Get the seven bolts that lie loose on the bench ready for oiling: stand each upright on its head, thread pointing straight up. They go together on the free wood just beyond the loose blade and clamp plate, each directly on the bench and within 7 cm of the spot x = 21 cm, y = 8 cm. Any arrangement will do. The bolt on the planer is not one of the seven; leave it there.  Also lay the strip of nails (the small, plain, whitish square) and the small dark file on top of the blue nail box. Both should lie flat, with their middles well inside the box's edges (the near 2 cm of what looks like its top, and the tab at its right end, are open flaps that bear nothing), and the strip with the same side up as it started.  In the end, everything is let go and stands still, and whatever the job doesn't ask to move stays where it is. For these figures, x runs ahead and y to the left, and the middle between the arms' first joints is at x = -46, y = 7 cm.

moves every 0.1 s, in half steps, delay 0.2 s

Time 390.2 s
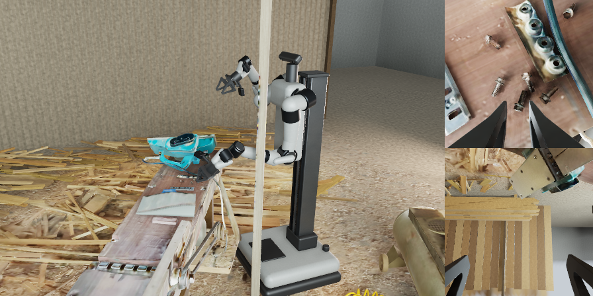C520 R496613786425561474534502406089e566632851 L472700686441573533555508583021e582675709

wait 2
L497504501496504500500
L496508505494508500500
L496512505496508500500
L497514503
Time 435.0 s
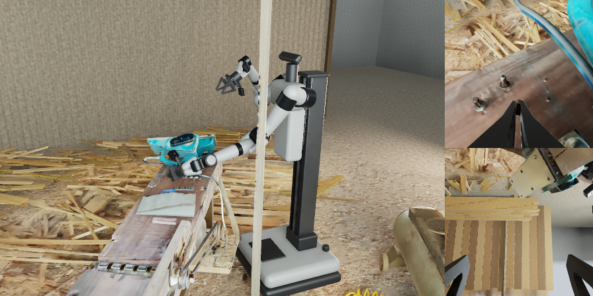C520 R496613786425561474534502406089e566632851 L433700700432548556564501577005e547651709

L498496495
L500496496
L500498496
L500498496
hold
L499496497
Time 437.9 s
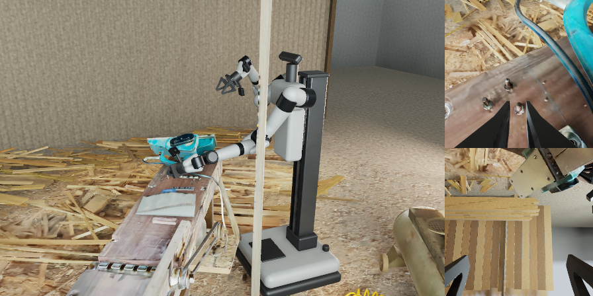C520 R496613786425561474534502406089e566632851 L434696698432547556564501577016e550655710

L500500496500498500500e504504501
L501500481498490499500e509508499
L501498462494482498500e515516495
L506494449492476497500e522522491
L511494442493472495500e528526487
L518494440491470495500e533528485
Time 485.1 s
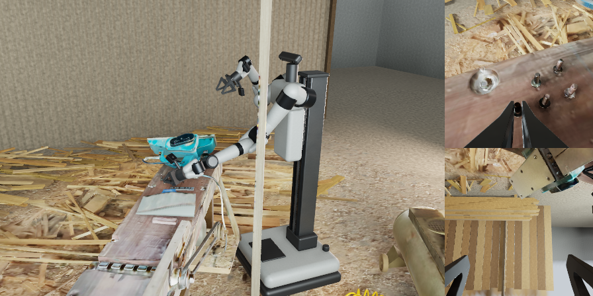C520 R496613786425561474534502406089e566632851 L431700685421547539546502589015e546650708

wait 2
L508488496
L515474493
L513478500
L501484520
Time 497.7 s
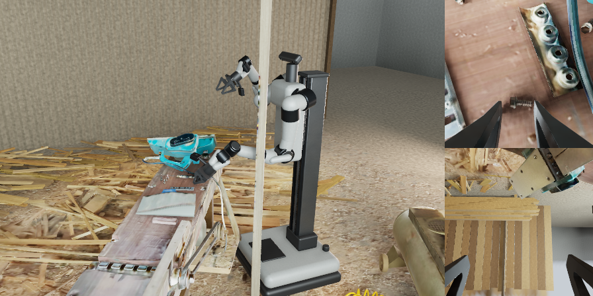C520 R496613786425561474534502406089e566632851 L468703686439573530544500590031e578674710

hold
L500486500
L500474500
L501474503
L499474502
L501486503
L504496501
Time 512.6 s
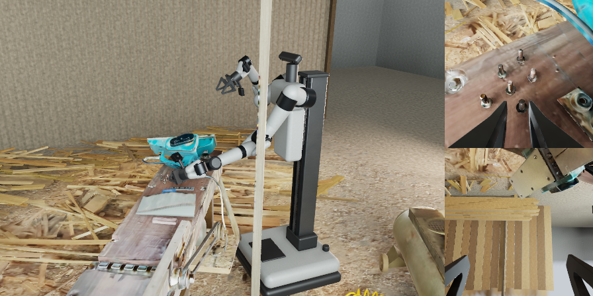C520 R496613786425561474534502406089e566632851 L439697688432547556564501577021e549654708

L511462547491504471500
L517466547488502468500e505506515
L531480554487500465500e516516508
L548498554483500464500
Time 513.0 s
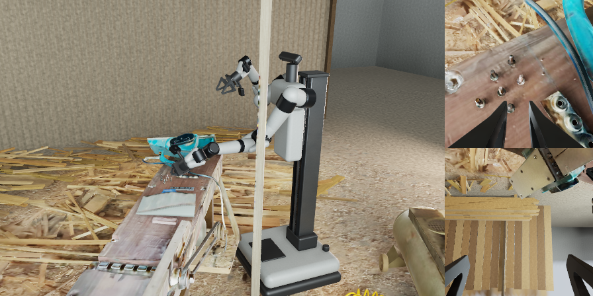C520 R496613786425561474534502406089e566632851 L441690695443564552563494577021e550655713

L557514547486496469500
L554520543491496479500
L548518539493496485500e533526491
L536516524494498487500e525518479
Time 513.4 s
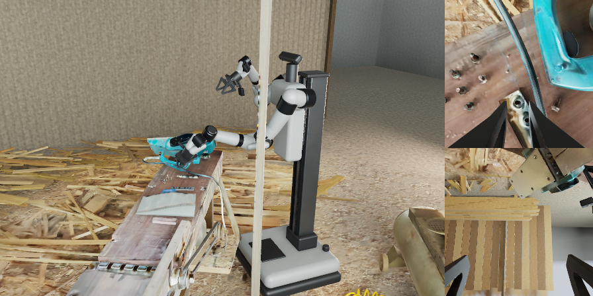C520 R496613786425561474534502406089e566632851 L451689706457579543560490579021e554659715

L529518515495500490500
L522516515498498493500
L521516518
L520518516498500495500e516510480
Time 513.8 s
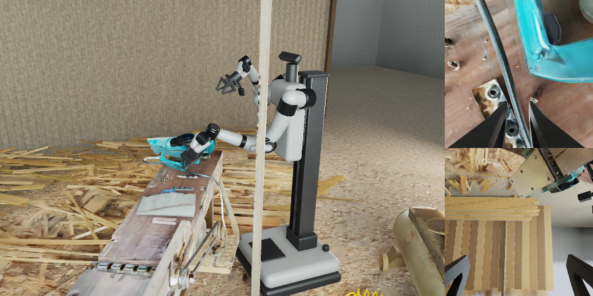C520 R496613786425561474534502406089e566632851 L455692710461583540558489580021e558662713

L518516509498500495500e512506473
L512510507497500497500
L509506505
L508506512497500497500
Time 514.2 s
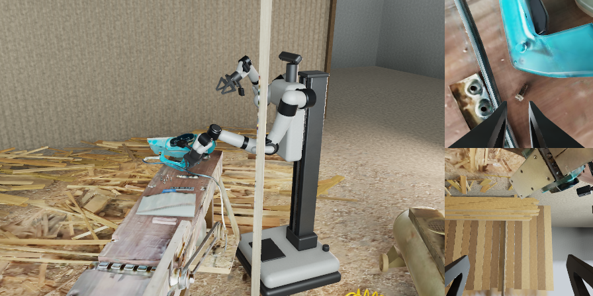C520 R496613786425561474534502406089e566632851 L459695711463584540557487581021e560663711

L510508508e506500477
L507508505e505500476
L503504497
hold
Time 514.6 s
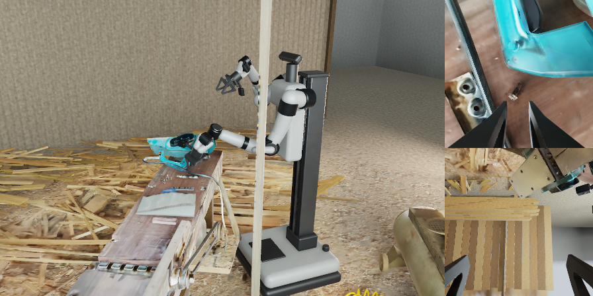C520 R496613786425561474534502406089e566632851 L460696713464585539557487581021e561664710

hold
hold
hold
hold
hold
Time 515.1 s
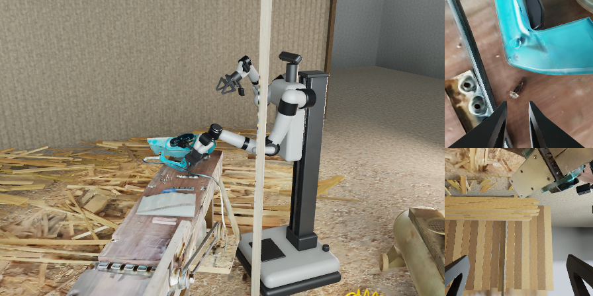C520 R496613786425561474534502406089e566632851 L460696712464585539557487581021e561664708

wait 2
L496512505498498499500
L492522505499494497500
L492526510500494496500
L493518508
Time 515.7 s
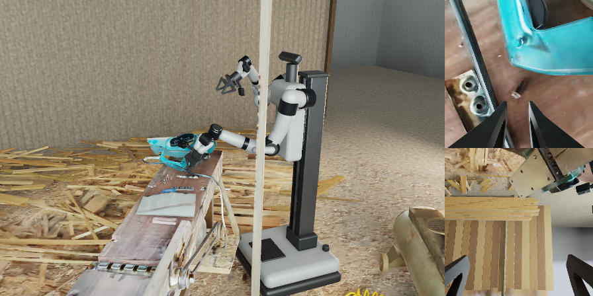C520 R496613786425561474534502406089e566632851 L459698713464586536556489582021e560663709

L496512505e497496490
L497512503e497496486
L496514499
L494514504
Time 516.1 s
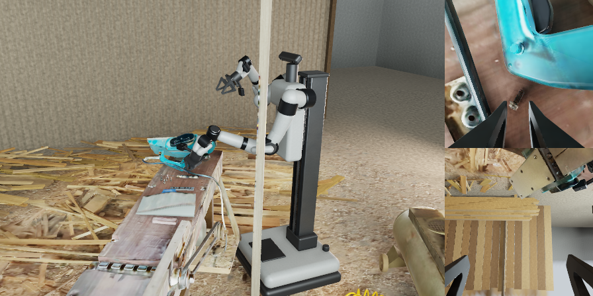C520 R496613786425561474534502406089e566632851 L458700714464586536554488583021e559663710

L495514507
L495510507
L495504502
L497504501
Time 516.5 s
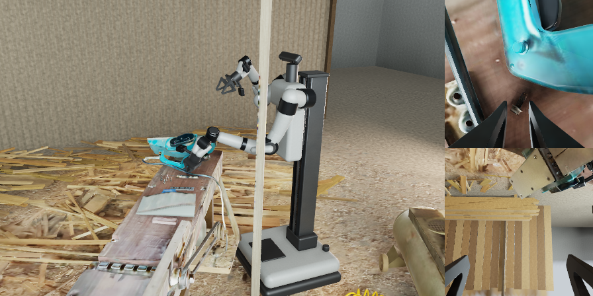C520 R496613786425561474534502406089e566632851 L457702714464587535554489583021e559662709

hold
hold
L500504500503500499488
L500504500503500499488
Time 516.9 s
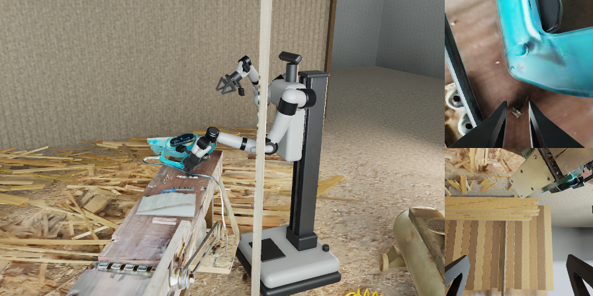C520 R496613786425561474534502406089e566632851 L457703714464586535554489583019e559662709

L499504502502500501493
L501502503
L504486500
L508470496
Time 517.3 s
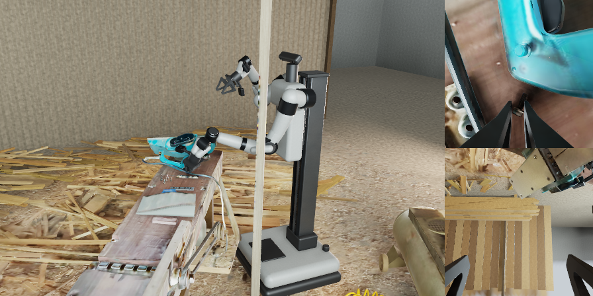C520 R496613786425561474534502406089e566632851 L456703714464586536554488583012e559662709

L507458498
L501450498
L498466499e493488474
L501486498e497492480
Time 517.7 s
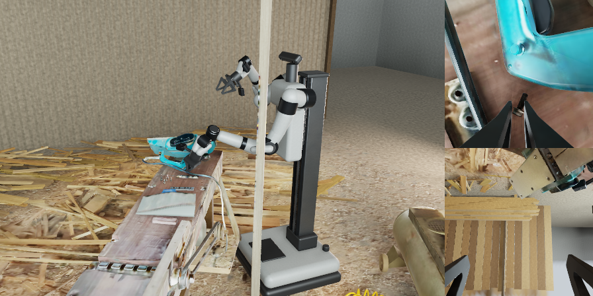C520 R496613786425561474534502406089e566632851 L457696714464586537554487583012e559662707

L503498497
hold
hold
hold
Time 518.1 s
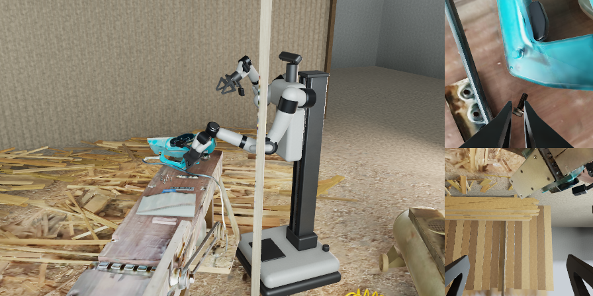C520 R496613786425561474534502406089e566632851 L457696714464586536554487583012e558661705

hold
hold
hold
L498500499e498498499
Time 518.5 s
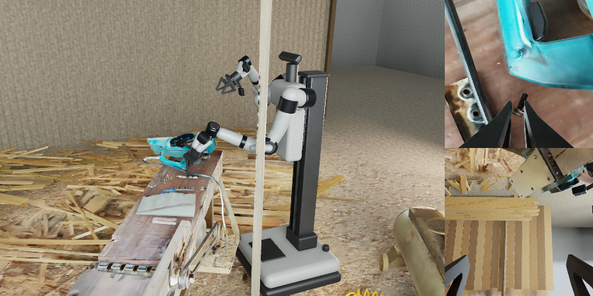C520 R496613786425561474534502406089e566632851 L458695714464586536554487583012e558661705

L496498499497502501500e497498501
L491494495496506505500e499500502
L486490493493508508500e499500504
L483486489492510510500e500502506
L480482484491512512500e499502508
L478480484491514514500e500502511
L480480486488518515500e500504511
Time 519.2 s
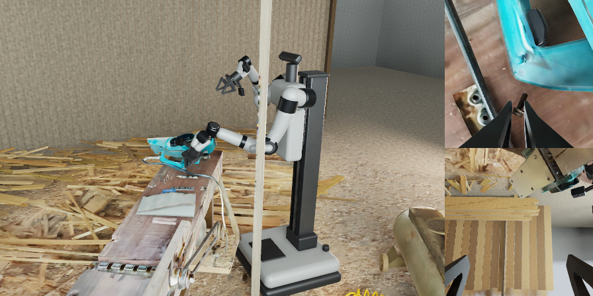C520 R496613786425561474534502406089e566632851 L454693712461586534561497579012e558661705

L480478484486520514500e500504511
L481478482484520513500e500502513
L482478480484520515500e500504513
L485480482482522515500e501504513
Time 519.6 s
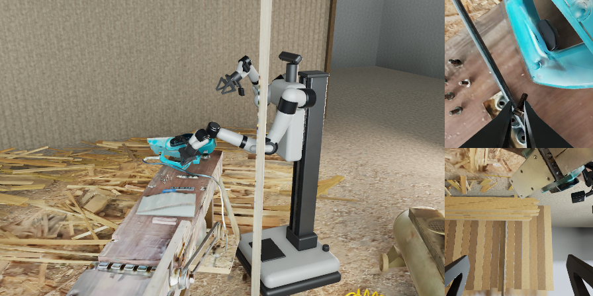C520 R496613786425561474534502406089e566632851 L450689708456585530571512570012e558662707

L489482479478524513500e501504513
L491484479477526511500e499502515
L494486481478526509500e499502515
L499492478476526508500e501504515
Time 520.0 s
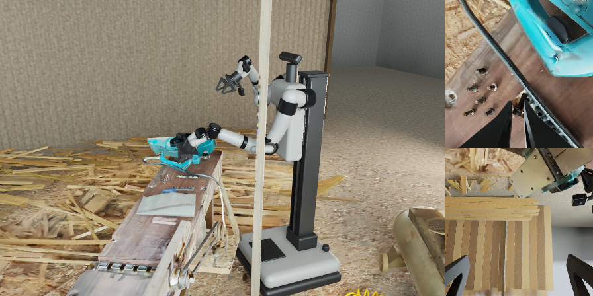C520 R496613786425561474534502406089e566632851 L447684705452584524580530553012e559662709

L502496477474526507500e503504516
L508502477475526506500e501504515
L512504479474526501500e501504515
L515508478473526499500e501502515
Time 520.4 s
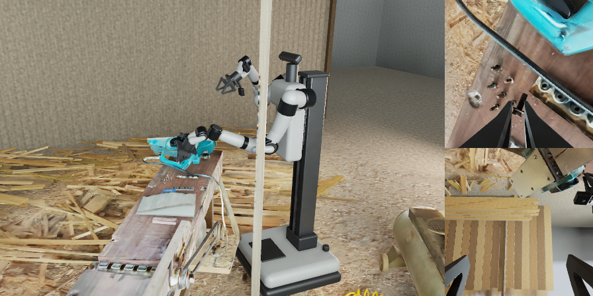C520 R496613786425561474534502406089e566632851 L447683700450585518585544529012e559663712

L516512478473526499500e501502515
L523518479474526497500e503504516
L527524478474524495500e503504516
L529526479475524493500e501502515
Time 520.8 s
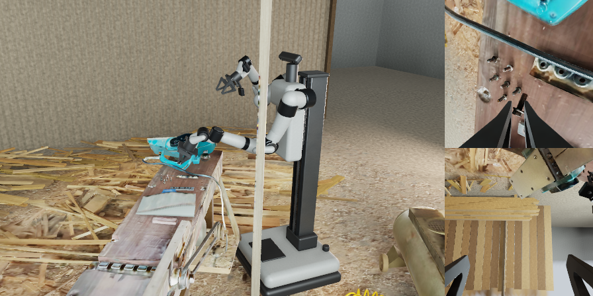C520 R496613786425561474534502406089e566632851 L450685696453588508588547499012e559664715

L531526479476524491500e501502515
L533526480478522490500e500500513
L535528481481522489500e500500513
L535530481481520489500e500500511
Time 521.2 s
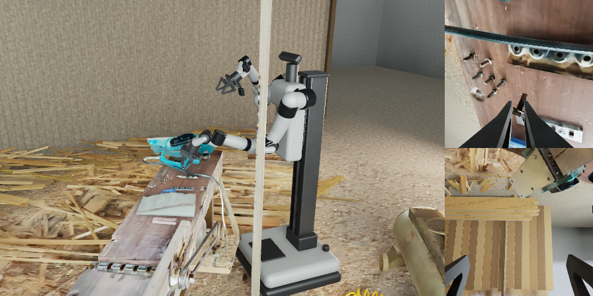C520 R496613786425561474534502406089e566632851 L455689693457590502588542479012e560664717

L535530481481518489500e500502511
L534528483485518488500e500500511
L533526485487516489500e501500509
L531522486487512489500e501500509
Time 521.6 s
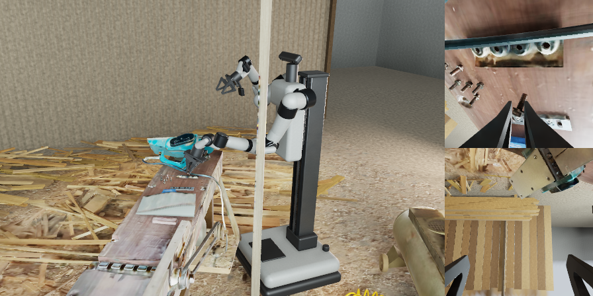C520 R496613786425561474534502406089e566632851 L462695689464593495586531459012e560664719

L528520489491510490500e501500509
L524518487492508493500e500500506
L519516490494506493500e500500504
L512510496498504495500e499500504
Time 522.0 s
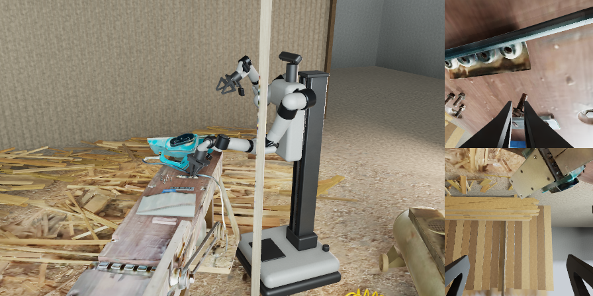C520 R496613786425561474534502406089e566632851 L467698687468594491584524451012e560665720

L506506496e499498504
L505504498
L505504498
L504504500
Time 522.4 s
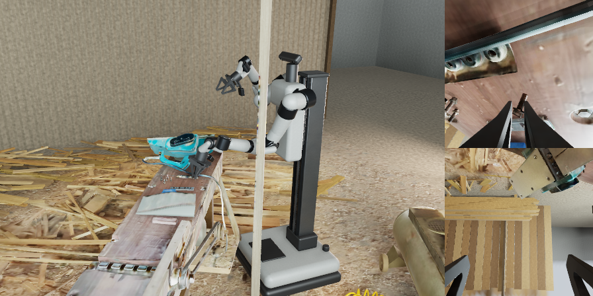C520 R496613786425561474534502406089e566632851 L467698687468594491583523450012e560665720

L503504497
L503504499
L503504497
hold
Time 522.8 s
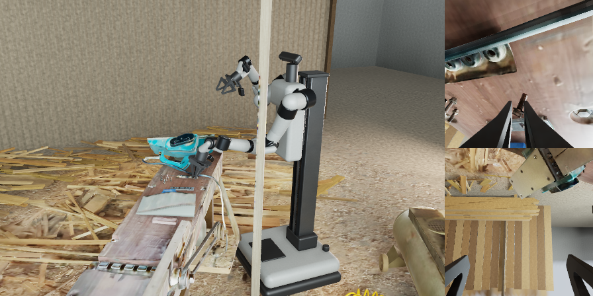C520 R496613786425561474534502406089e566632851 L468698687469595491583523450012e560664720

hold
L500506500
L500512500
L500516500
L499514502
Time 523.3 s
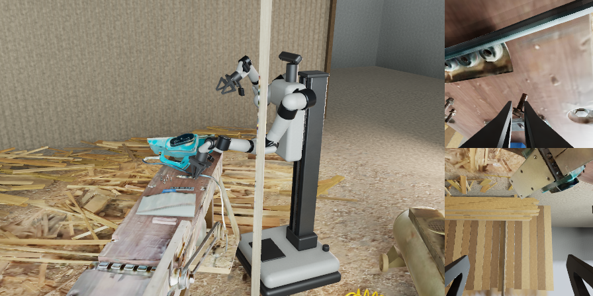C520 R496613786425561474534502406089e566632851 L468699686469595490584522450012e560665720

L499508502
L497506503
L497504503
L497504501
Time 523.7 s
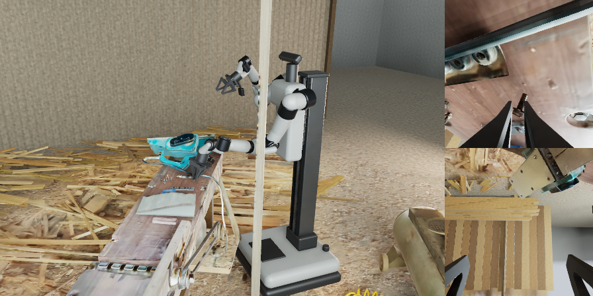C520 R496613786425561474534502406089e566632851 L468701686470595490584522450012e561665720

hold
L497502503
hold
hold
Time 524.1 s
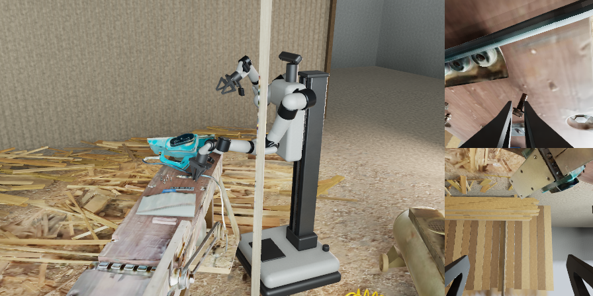C520 R496613786425561474534502406089e566632851 L468701686469595490584522450012e561665720

hold
L499500502500500500508
L500500500500500500508
L500500500500500500506
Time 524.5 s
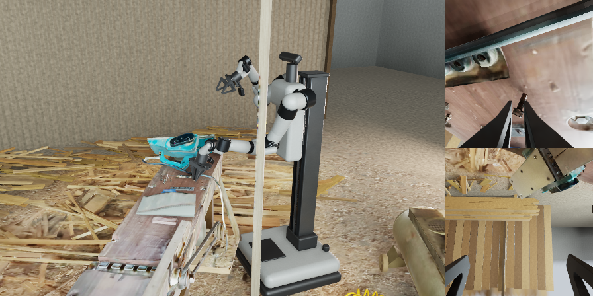C520 R496613786425561474534502406089e566632851 L468701686469595490584522450015e561665720

hold
hold
hold
L500486500
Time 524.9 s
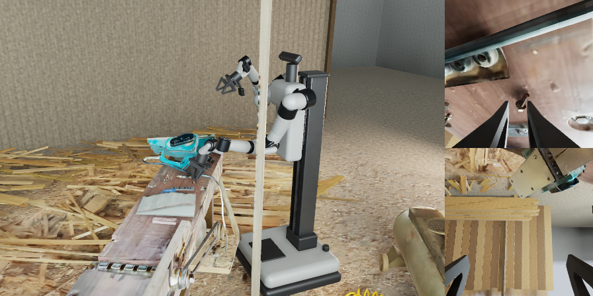C520 R496613786425561474534502406089e566632851 L468701686469595490584522450018e560665720

L500474500
L500472500
L497474501
L501484498
L501490496
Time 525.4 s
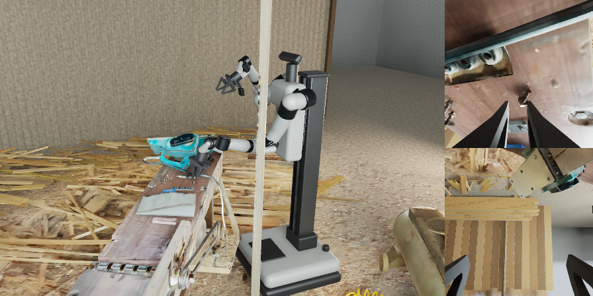C520 R496613786425561474534502406089e566632851 L468698687470595491584521450018e560664721

L501494496
L501494496
L501494496
L501496498
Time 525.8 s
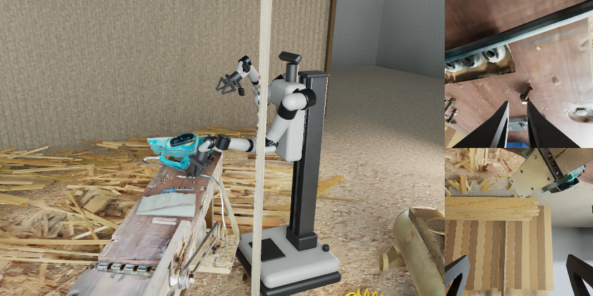C520 R496613786425561474534502406089e566632851 L468698687470595491584521450018e559664721

hold
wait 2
L499496497496500500500e505504493
L493492495487500500500e515510478
L487492495477500500500e525518454
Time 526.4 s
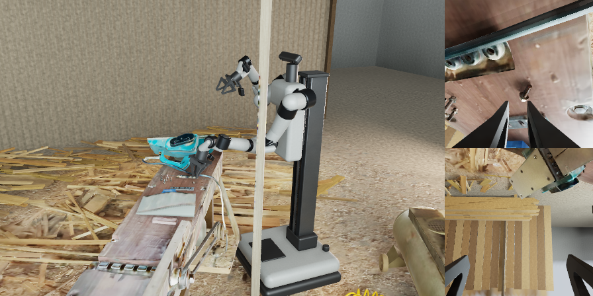C520 R496613786425561474534502406089e566632851 L468697687470595490584522450018e560665719

L489496496470500500500e537522435
L500508496467502498500e544520422
L510522495465502498500e547514417
L516530497468502499500e544508420
